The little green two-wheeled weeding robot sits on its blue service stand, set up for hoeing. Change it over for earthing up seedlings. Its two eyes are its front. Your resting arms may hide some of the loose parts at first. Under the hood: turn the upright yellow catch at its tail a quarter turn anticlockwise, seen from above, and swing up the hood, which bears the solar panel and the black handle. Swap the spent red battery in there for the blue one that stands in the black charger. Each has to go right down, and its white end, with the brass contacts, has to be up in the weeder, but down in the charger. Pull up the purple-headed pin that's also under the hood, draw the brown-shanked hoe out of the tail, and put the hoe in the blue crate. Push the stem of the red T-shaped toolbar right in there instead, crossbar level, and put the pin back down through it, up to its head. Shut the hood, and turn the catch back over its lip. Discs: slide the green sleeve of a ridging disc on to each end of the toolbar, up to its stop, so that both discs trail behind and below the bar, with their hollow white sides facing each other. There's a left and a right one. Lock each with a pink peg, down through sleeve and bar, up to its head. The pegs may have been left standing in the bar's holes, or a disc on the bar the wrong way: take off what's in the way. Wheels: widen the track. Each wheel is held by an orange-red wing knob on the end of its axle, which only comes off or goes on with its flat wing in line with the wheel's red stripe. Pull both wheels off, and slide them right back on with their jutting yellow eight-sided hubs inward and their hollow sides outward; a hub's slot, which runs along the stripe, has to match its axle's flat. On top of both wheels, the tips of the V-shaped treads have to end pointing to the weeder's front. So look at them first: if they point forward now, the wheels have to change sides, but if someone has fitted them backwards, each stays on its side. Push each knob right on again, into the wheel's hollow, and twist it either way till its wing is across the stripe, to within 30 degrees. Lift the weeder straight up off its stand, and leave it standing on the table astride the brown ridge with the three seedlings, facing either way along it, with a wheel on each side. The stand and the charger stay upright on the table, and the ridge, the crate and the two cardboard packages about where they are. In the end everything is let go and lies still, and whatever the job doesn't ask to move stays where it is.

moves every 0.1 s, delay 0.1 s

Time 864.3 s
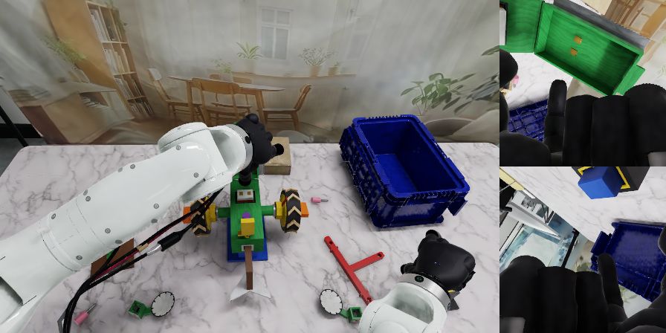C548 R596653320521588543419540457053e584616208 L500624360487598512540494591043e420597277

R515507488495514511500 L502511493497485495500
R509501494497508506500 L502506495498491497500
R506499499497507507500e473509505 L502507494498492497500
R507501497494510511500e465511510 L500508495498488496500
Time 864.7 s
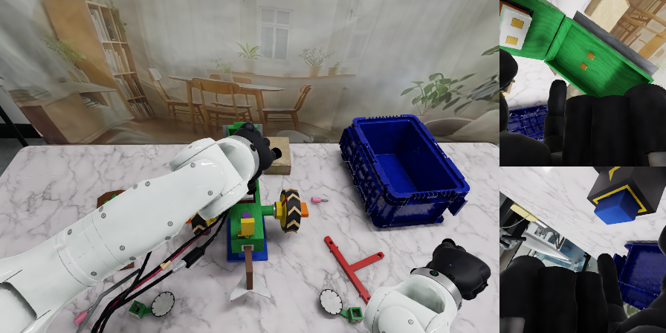C548 R600656317516593534410527466053e574619208 L500627359491599507524495597043e424601275

R507499498496508508500 L501507495498492497500
R507497500497506506500 L501506496498493497500
R506501498495507508500e482506514 L499506498498490497500
R506499499496507508500e480506516 L501507496498490497500
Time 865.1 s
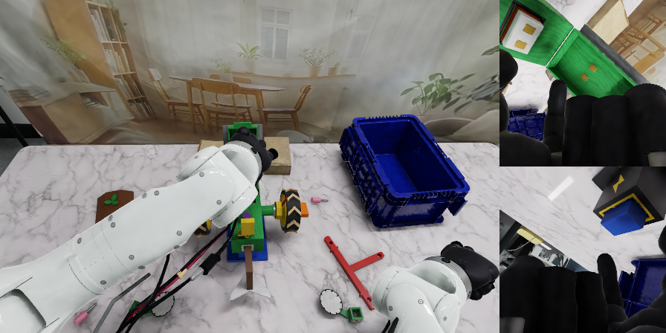C548 R603656316508597525404514475053e566622212 L500630357495600504510497599043e426603274

R506500499496508508500 L501507496498491497500
R507499498495508508500 L500508496498490496500
R506499499495508508500 L499508496498490496500
R504499500498505505500 L500505497498495498500
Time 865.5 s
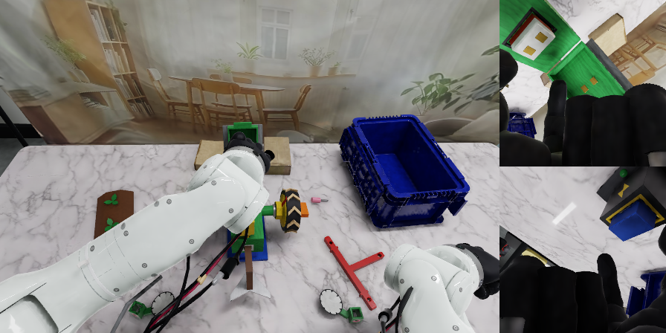C548 R605656315499599517401501486053e562624218 L500632356500600501495499600043e429605273

L500502499
hold
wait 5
R499508499 L498508500500500500494
R498515499500499499500 L495515501499500499494
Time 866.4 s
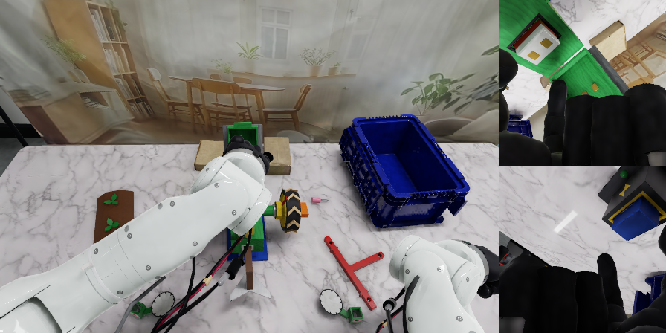C548 R606657315497598518401500487053e561624220 L500633356501600501495499600040e430606272

R498518497 L494518500
R498516497 L494516500
R499511498 L496511500
R499508499 L497509500
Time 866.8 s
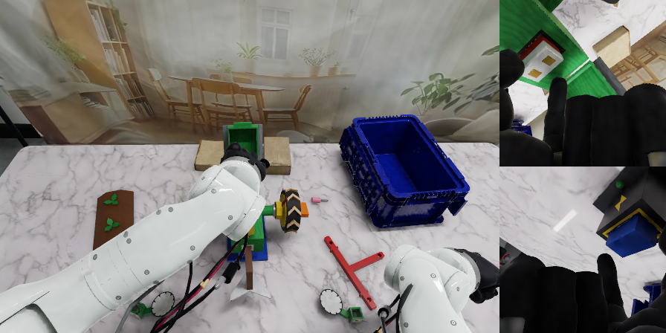C548 R605663314498598517401500486053e561624219 L498639356501600499495501600037e429607271

R499504500500500500482e493500500 L499505500500500500488
R498503499500500501482e493500500 L499503499500500501488
R500503497499500501493
R501503497
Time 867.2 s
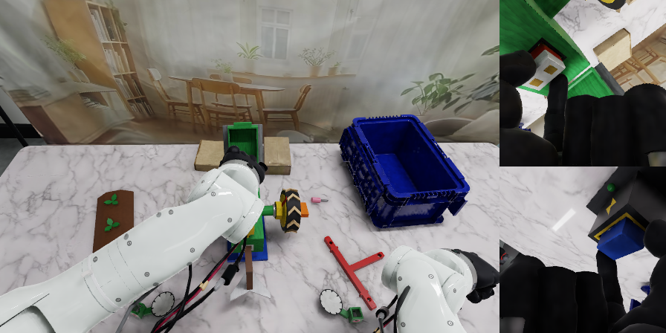C548 R605663315498598518401500486038e559624219 L498640356501600499495501600024e429607270

R501503497
R500503497
R500503497
R500503497499501500489 L500500500500500500489
R500503497499501500489 L500500500500500500489
R500503498499500500492 L500499500500500500494
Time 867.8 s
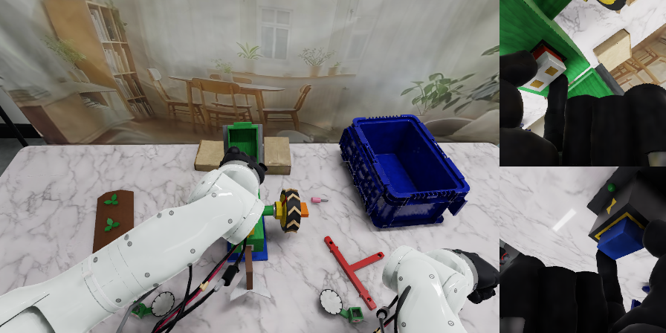C548 R605663315498598518401501486037e559624219 L498641355501600499495501600022e429607270

R499503498499500500493 L500499500500500500494
R499503498499500500493 L500500501500500500494
R499493498 L500489501500500500504
R499482498 L500478500
R500473501 L500470501
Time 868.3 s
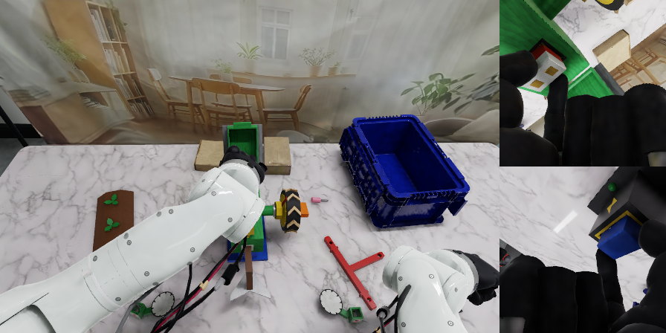C548 R605661313497599516401500486034e559624219 L498637355500600499494501600022e429606271

R501469503 L500470502
R501468503 L501471502
R501468504502500499506 L501471502
R501479504 L501481501
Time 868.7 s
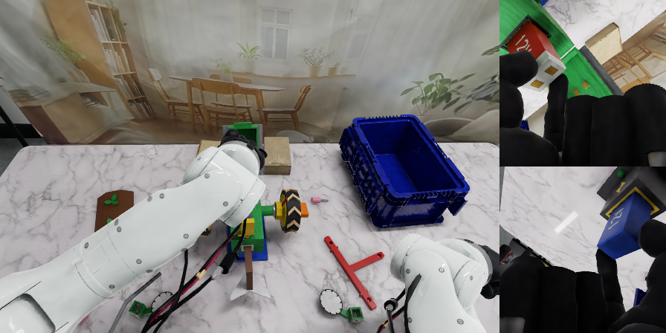C548 R605650313497599515401499487034e560624220 L497627355500600499494501600022e428604274

R501490504 L502491501
R501496502 L502499500
R501496502
R501496502
R501496502
R501497502
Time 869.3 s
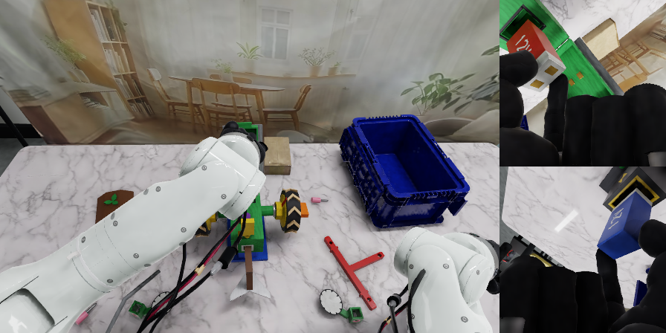C548 R605648314498599517401500487034e560624221 L498625356500600499494501600022e429603275

R501498501
hold
hold
hold
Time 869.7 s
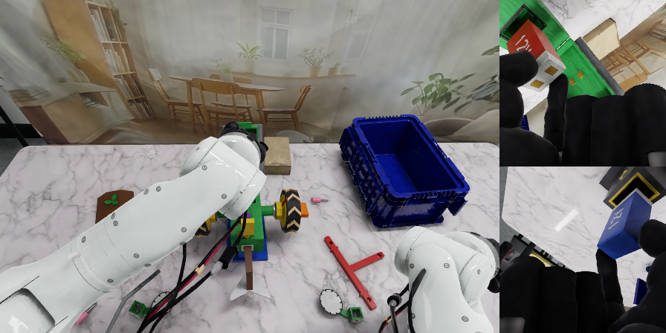C548 R605648314498599517401500487034e560624221 L498625356501600499494501600022e427603275

hold
L487494502500499501500
L474489504500498503500
L465485506501497504500
L465485506501497504500
L474490505500498503500
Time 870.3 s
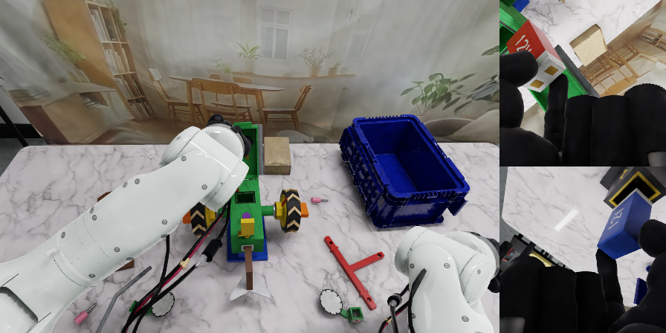C548 R605648314498599517401500487034e560624221 L487620357496600499492500600022e423601275

L474491506500497503500
L470490507500497504500
L471490507501497503500
L473495512502495503500
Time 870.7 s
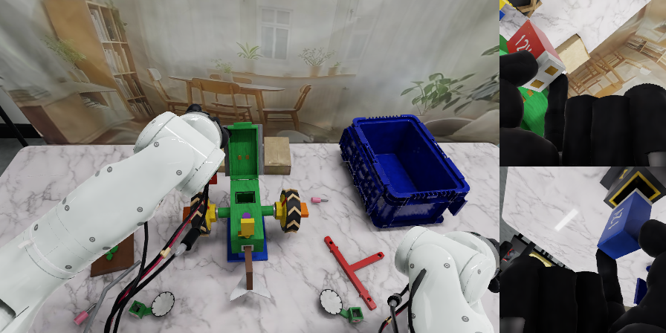C548 R605648314498599517401500487034e560624221 L476617360492600499488500599022e418599275

L472500516503494503500
L476509523504491502500
L482516527505490500500
L492525525504491499500
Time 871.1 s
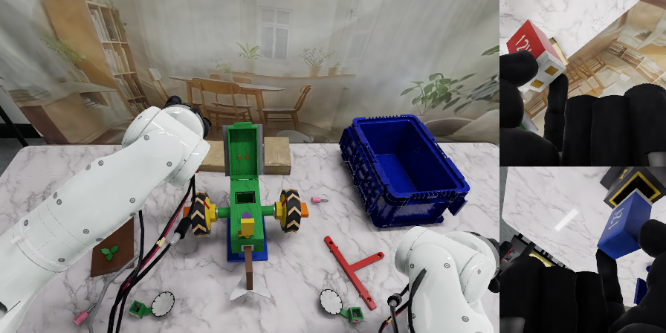C548 R605648314498599517401500487034e560624221 L467619369490599505477493597022e418598275

L496530523504491499500
L499528517503493499500
L497530514501493499500
L493532514500493498500
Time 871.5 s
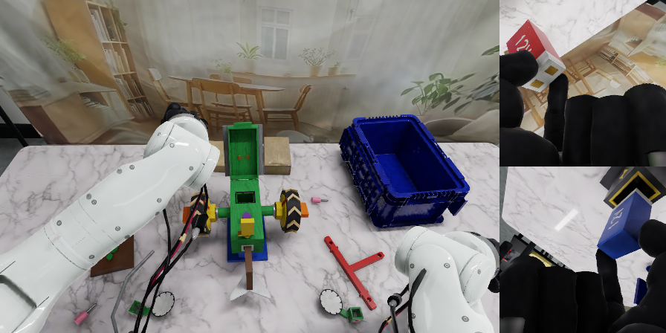C548 R605648314498599517401500487034e560624221 L465629377491599509466488593022e423600276

L493530511499494498500
L490531508498494498500
L488532507497494498500
L486532504496494498500
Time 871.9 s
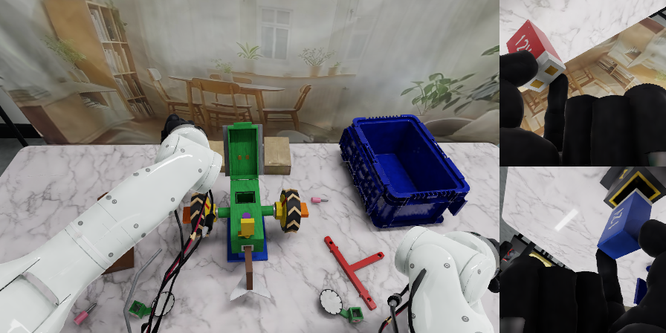C548 R605648314498599517401500487034e560624221 L462641382493600506459491591022e428602276

L485532503496495498500
L485532503496495498500
L485531501495495498500
L491519500497497499500
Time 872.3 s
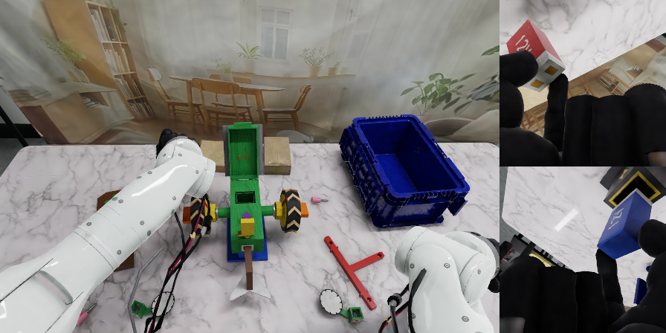C548 R605648314498599517401500487034e560624221 L456653383496600500453498588022e431603276

L494515500
L496516501499499500500
L495519499498498499500
L496515499
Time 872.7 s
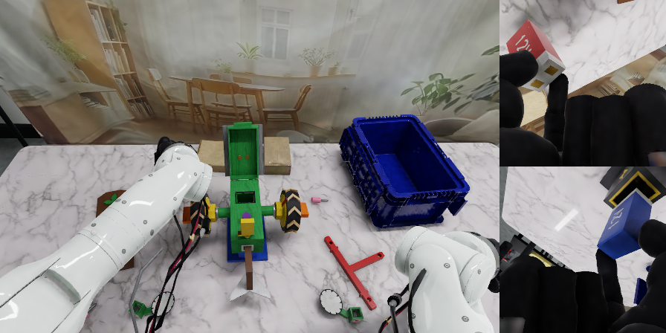C548 R605648314498599517401500487034e560624221 L454659383497600499451500587022e433603276

L497511500
L498509499
L499508499
L500509499
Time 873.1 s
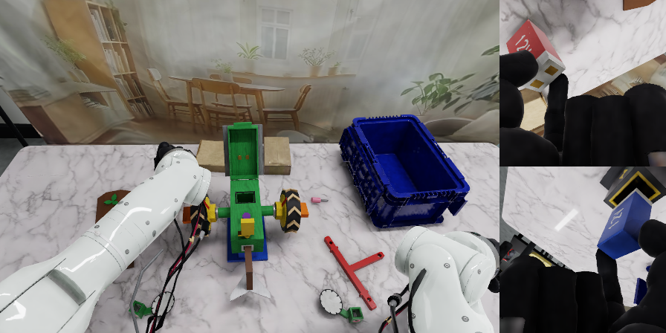C548 R605648314498599517401500487034e560624221 L454662383497600499451500587022e434604276

L500509499
L499509499
L499506499
L499503499
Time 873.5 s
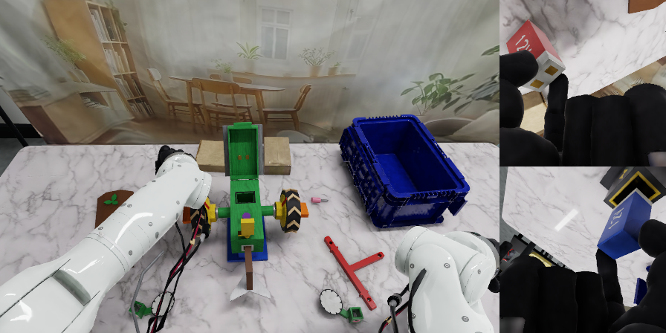C548 R605648314498599517401500487034e560624221 L454665383497600498451500587022e435604276

hold
hold
L500500499499499500524
L500500499499500500524
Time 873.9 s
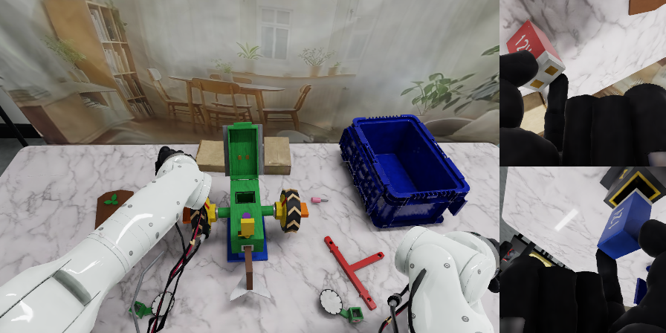C548 R605648314498599517401500487034e560624221 L454666383497600498450500587027e436604276

L500500500500500500513
hold
hold
hold
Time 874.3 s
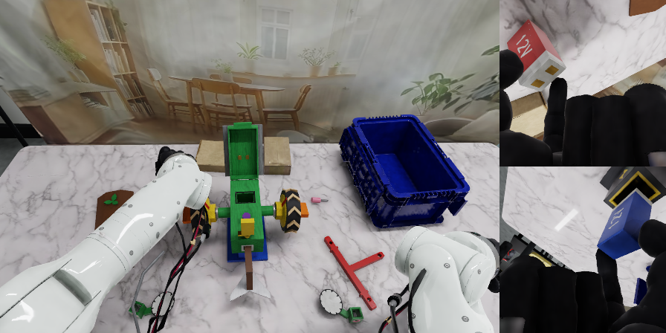C548 R605648314498599517401500487034e561624220 L454665383497600498450500587038e436604276

hold
R495492500500493505500
R490484499500486509500
R491478497500484508500 L503487502
R490478496500484508500 L507473504
R491480498500487508500e504500500 L511463503502503497500
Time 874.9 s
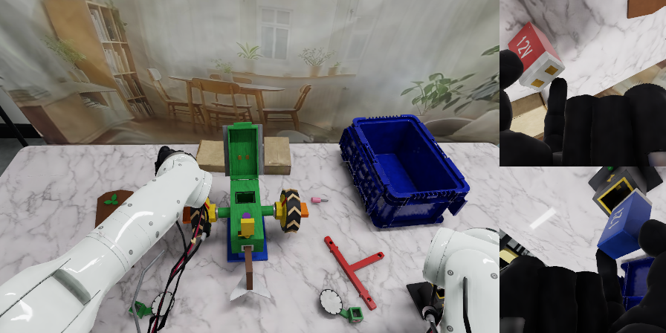C548 R599641314481597514408487464034e565623219 L454661383498600497450502586038e434604276

R492483500499491508500e500501508 L513462499503505494500
R491486502500493508500 L510468496502505494500
R491486505500494508500 L511469494503506493500
R490487505498495508500 L512468492503506492500
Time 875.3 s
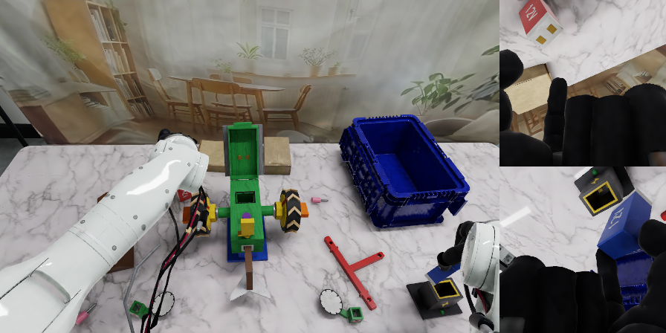C548 R595636314468594509415475453034e567623221 L460647382506600500456502590038e428603275

R489486507498495508500 L512467491503506491500
R494491505499497505500 L508478495502504494500
R493492506499498506500 L507478495502504495500
R488491507497496509500e498500524 L511473492502505493500
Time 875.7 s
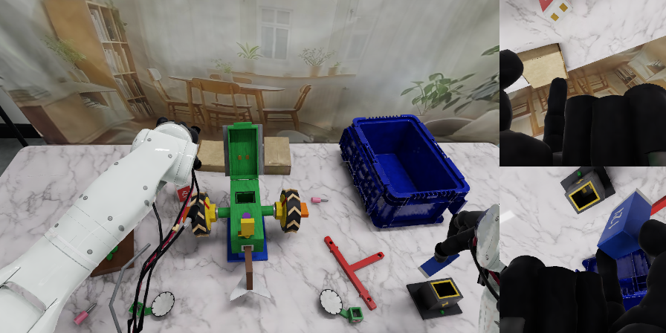C548 R591632316458591504421466449034e572622227 L464637379516599502463504593038e423604272

R487487510497496510500e536491513 L513465492504506491500
R492491507499498507500 L507478495503504495500
R496496502496498503500e572466493 L508480495502504495500
R483495506495497510500 L513475492502505493500
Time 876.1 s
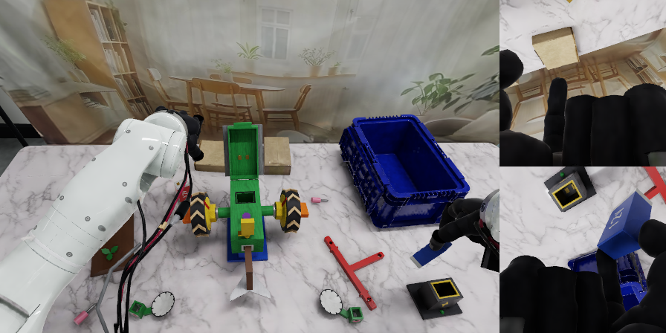C548 R585627320445584500429454446034e587616231 L468627377526597504469504595038e420604271

R489491507495496508500 L516467491504505492500
R491495505497498505500e526479507 L509480494502503496500
R492493507497499506500e521481510 L511481494502504496500
R487492509495498509500 L516476492503504494500
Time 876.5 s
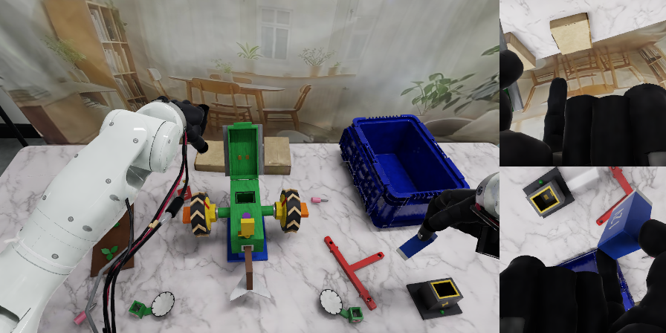C548 R581624322438578493436444447034e603606234 L473618374534594505475503597038e419604270

R485489512496498511500 L519468490504505492500
R491494508498499506500 L512482493502503495500
R490494508497499506500e512485511 L513483494502503496500
R485491510495499510500e513482516 L520479491503503495500
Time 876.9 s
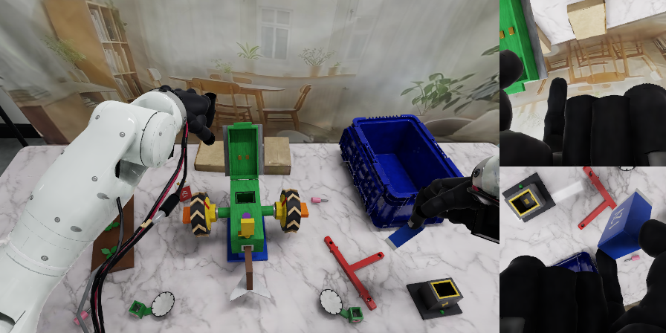C548 R575620325428569487446434448034e606602240 L479609371541591507480501598038e420604270

R486489513495499510500 L524472489504504493500
R491494508497499507500 L516482492502503495500
R488493509497499508500 L516484493502503495500
R482490511495499511500e505487517 L522480490503504494500
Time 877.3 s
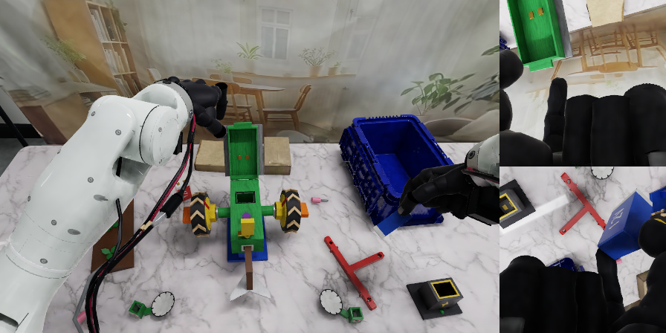C548 R570617329421559483455425451034e608597246 L486601368548587508484499599038e421605270

R482489513495499511500e505485519 L525478489504505493500
R484489515494499511500 L527481489505506492500
R479488516493498514500 L530483489505506490500
R482489513495499512500 L524488491503505492500
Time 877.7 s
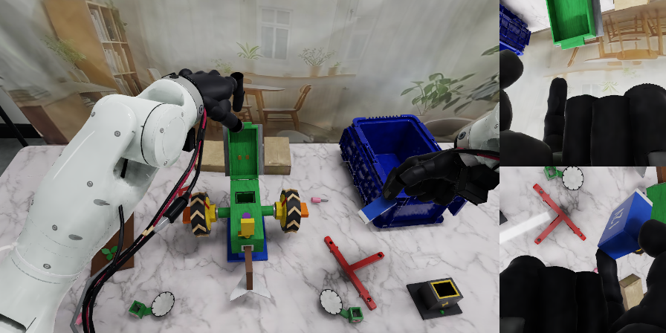C548 R562612334412541476471414457034e608593254 L497593364559580510492494599038e425607270

R482489513495499512500e497491517 L525492491504507492500
R477486516494498515500e495490521 L530494490505510490500
R487492512496499509500 L522499492503507493500
R486492512495500510500 L521500494503506492500e512510490
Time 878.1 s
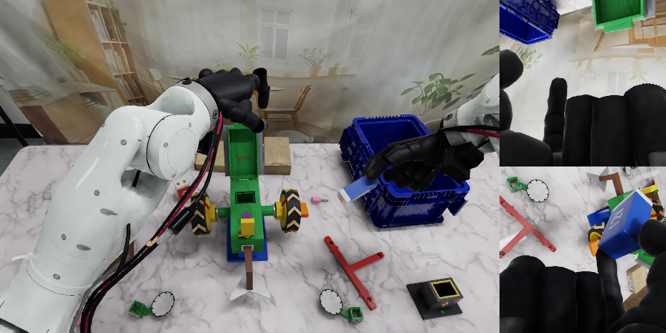C548 R555607339407525473487408462034e605591262 L507590360568573507501489599038e429610267

R479489515493499515500 L529499492505509489500
R484492511495499511500e497492513 L521502493502507492500
R486493511496500511500e500490510 L506503498
R484493514494501513500
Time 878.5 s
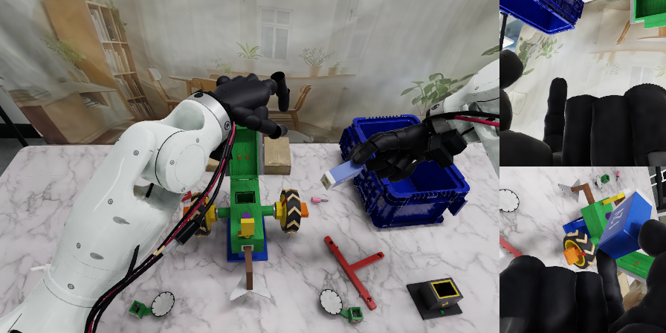C548 R548603344405506471504405469034e601591268 L514590358575566504508484598038e432612265

R478493516492501516500
R479493515492501517500
R482495515493503517500e490500510
R484496514493504517500e493500507
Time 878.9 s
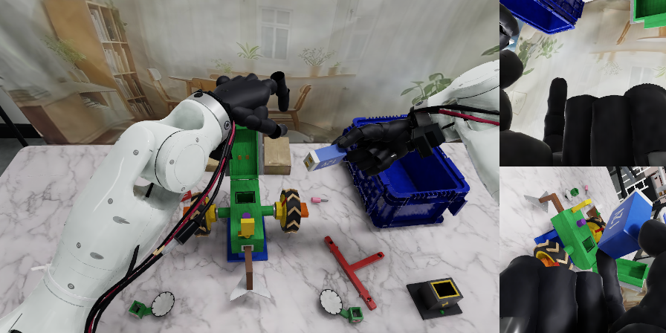C548 R539599350406479473528406478034e595591272 L515590358575566504508484598038e432612265

R488503513492505515500
R487505512492506516500
R490508510492508516500
R493510509492509516500
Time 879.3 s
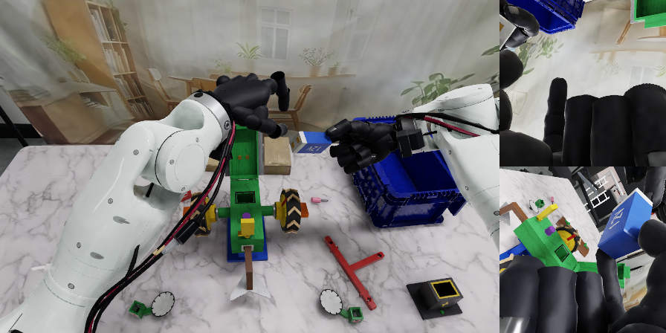C548 R534600355411457485546412484034e591595273 L515590358576565504508484598038e432612265

R495511507493509515500e494515490
R496510506494508512500e496511491
R497512504495506508500
R497506502497503505500
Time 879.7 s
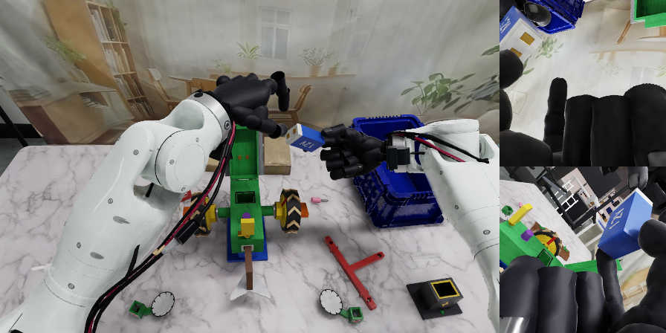C548 R533604358419441499559420485034e588600270 L515590358576565504508484598038e432612265

R498504502497503505500
R498504503496504507500
R496507503495504509500
R497507504496505509500
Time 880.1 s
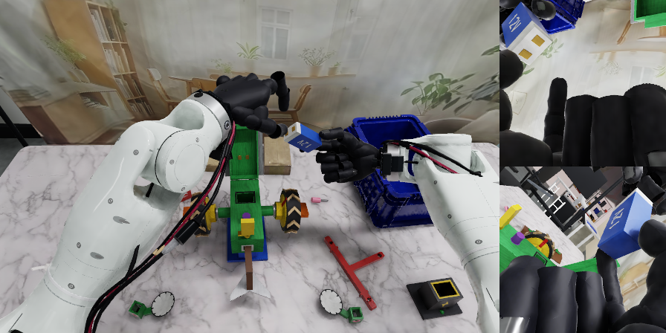C548 R532605359425434505565425485034e585603268 L515590358576565504508484598038e432612265

R498505502498503505500
R499502500
hold
hold
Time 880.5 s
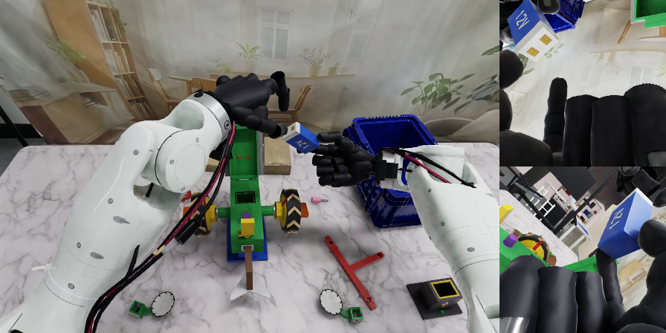C548 R532607360428431509567427485034e583605267 L515590358576565504508484598038e432613264

L505506501
L508511501
L509514500
L508512500500500500500
L506510500
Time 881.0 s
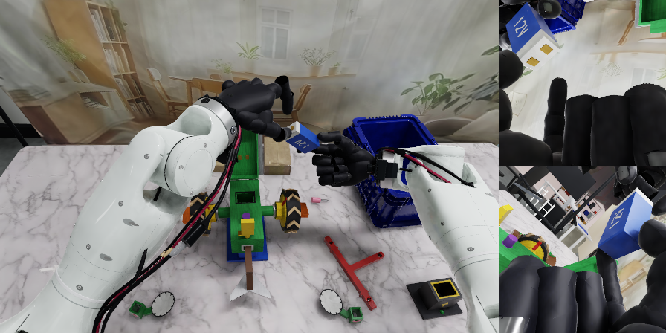C548 R531606360428431508567428485034e583605267 L517593359576565505508483598038e434613264

L506509499
L505509499
L505508499
L505509499
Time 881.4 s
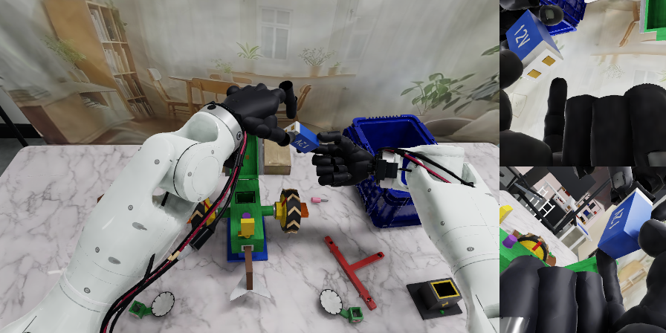C548 R531606360428431508567428485034e583605267 L519595359576565505507483598038e435614263

L504507499
L503504499500501501484
L501502499500501501484
L501501500500500500494
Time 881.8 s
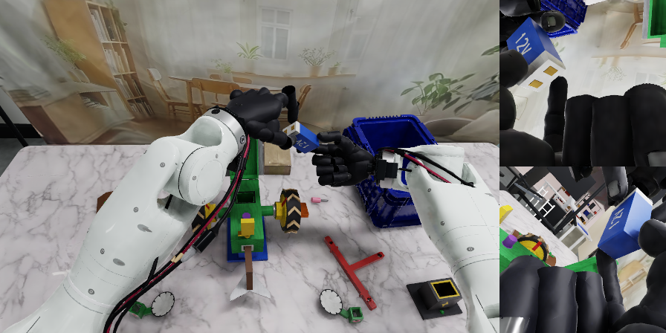C548 R531606360428431508567428485034e583605267 L520597359576565505508483598025e435614263

hold
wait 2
L500501500500500500489
L500501500500500500489
L499501500500500500494
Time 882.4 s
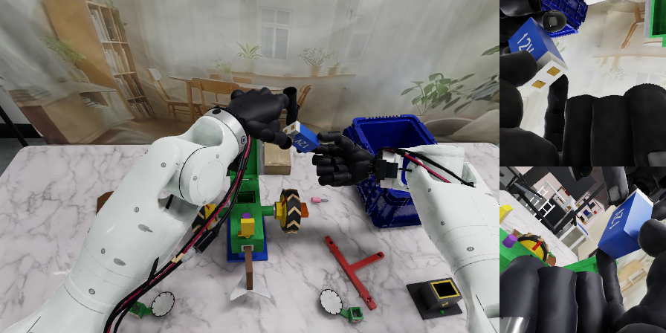C548 R532606360428431509567428485034e583605267 L520597359576565505508483598022e435614263

L499501500500500500494
L499501500500500500494
L499501500500500501504
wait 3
R500500500500500500527
R501500500500500500527
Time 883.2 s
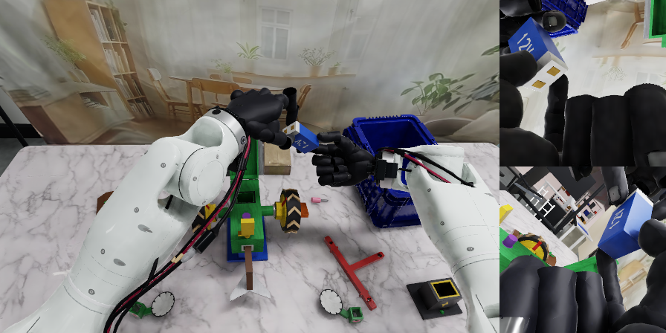C548 R531606360428431508567428485040e583605267 L520597359575565505508483598022e435614263

R501500500500500500512
L502498499
L502498499
L502498499
L501498500
R507507502
R513512503
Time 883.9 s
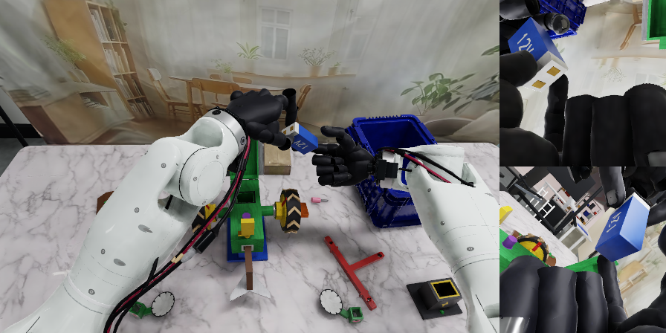C548 R532607360428431508568428485052e584604268 L520597359575566505508483598022e435614263

R516516503
R516516503
R509510502 L489509498498503506500
R503503501 L477518497497505513500
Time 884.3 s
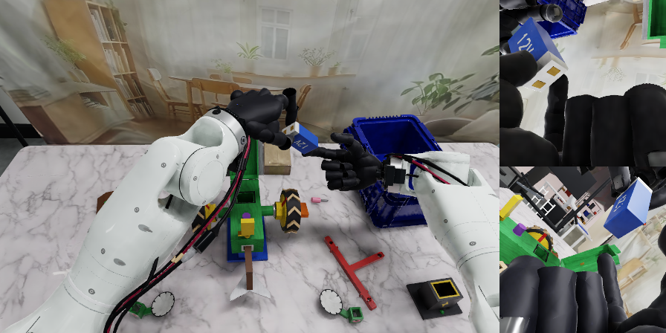C548 R538612361428431509568428485052e584602270 L520599358574568502511485598022e433613264

L478514500498503511500
L479514500497503511500
L476520498495504515500
L473523502494502517500
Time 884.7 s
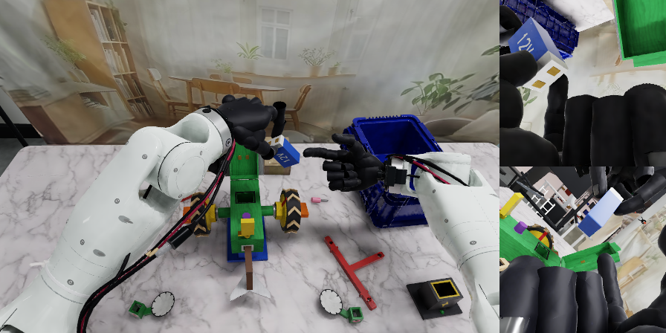C548 R538612361428431508568428485052e584602270 L510606357559580494519493598022e428610266

L477522503493500517500
L483521504491498516500
L486519505491496516500
L487517504492494516500
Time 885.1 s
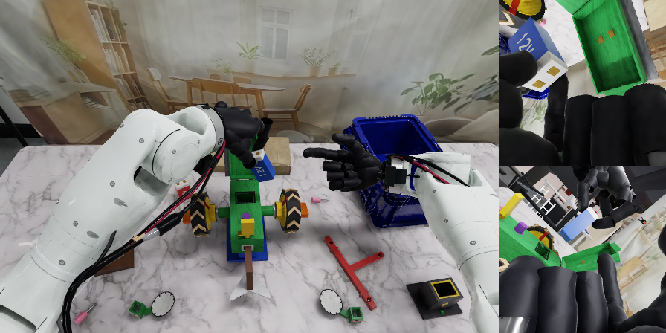C548 R538612361428431508568428485052e585602270 L502615359540590484516510598022e425605271

Re505497500 L489514502493492515500
Re505497500 L494508501496495509500
R500502500 L495507499496496508500
L491509499495494510500
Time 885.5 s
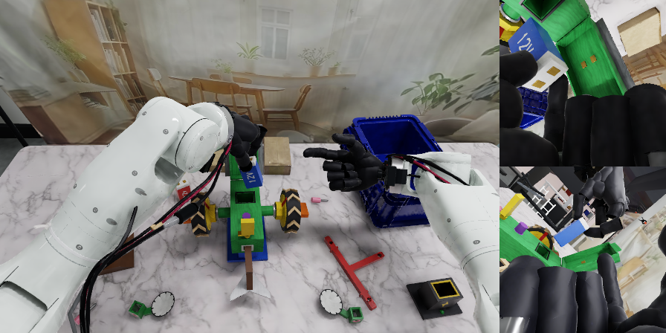C548 R538612361427432508567427485052e586601270 L499619359526594480505519598022e427602276

L494508499496495509500
L497507500498497505500
L497508500499498503500
L497509499499498502500
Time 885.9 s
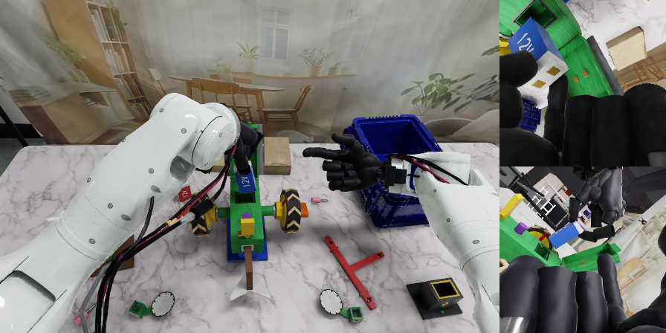C548 R538612361428431508568428485052e586601270 L497621359520596478499523597022e429600278

L497510499499498502500
L497510499499499502500
L498509499498499502500
L499505499
